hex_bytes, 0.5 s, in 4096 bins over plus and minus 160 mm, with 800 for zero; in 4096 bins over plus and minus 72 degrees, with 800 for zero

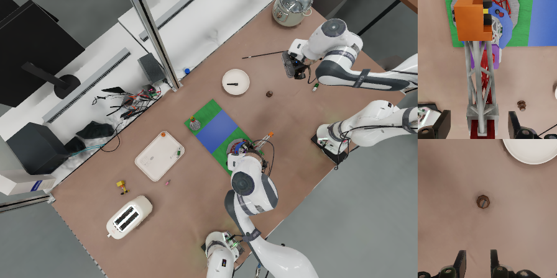R 446 855 480, 9 99 10, -30 -6 95, 27. L 222 808 60, 36 87 34, -67 -1 74, 61. Camera 1181, 0 99 14, 100 0 0

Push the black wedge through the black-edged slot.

A6595B9BA81980784CAF47FD7FD7117F97F88043B8
